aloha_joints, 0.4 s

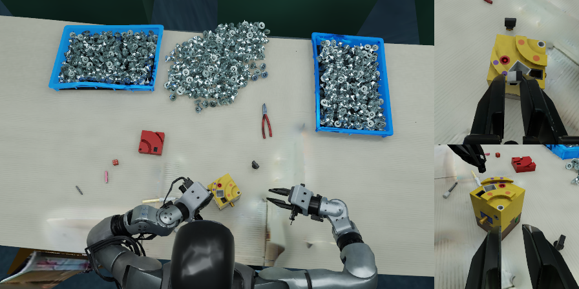R joints -38 -90 62 1 71 -36 57, 237 -152 150, 24 91 -34, 97 -25 0, 17. L joints -40 54 -23 -50 -100 57 45, 228 19 138, 55 -60 -58, -72 -70 4, 12. Camera 42 -8 1158, 31 1 -95, 7 -100 1
[-0.697, 0.937, -0.403, -0.864, -1.751, 0.999, 0.791, 0.14, -0.663, -1.574, 1.088, 0.023, 1.242, -0.625, 0.992, 0.21]

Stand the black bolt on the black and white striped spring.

[-0.805, 0.839, -0.526, -0.821, -1.753, 1.041, 0.843, 0.00, -0.663, -1.574, 1.088, 0.023, 1.242, -0.625, 0.992, 0.20]
